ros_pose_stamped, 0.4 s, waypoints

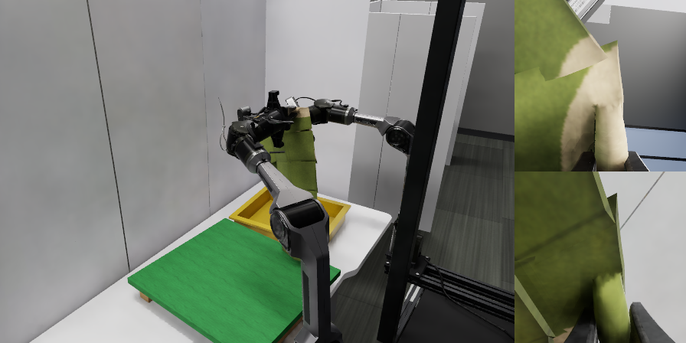R 419 -114 429, 48 86 -17, 77 -32 55, 12. L 285 -46 535, -4 -100 4, 10 4 99, 11. Camera -238 874 866, 51 -74 -43, -82 -57 0
right_pose: {position: {x: 0.4193, y: -0.1142, z: 0.4292}, orientation: {x: -0.516, y: -0.566, z: -0.626, w: 0.150}}
right_gripper: {position: 0.0122}
left_pose: {position: {x: 0.2854, y: -0.0458, z: 0.5351}, orientation: {x: 0.691, y: 0.021, z: -0.048, w: 0.721}}
left_gripper: {position: 0.0108}

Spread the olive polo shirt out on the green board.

right_pose: {position: {x: 0.4308, y: -0.1171, z: 0.4594}, orientation: {x: -0.480, y: -0.603, z: -0.631, w: 0.090}}
right_gripper: {position: 0.0000}
left_pose: {position: {x: 0.2847, y: -0.0426, z: 0.5355}, orientation: {x: 0.670, y: -0.037, z: 0.007, w: 0.741}}
left_gripper: {position: 0.0000}
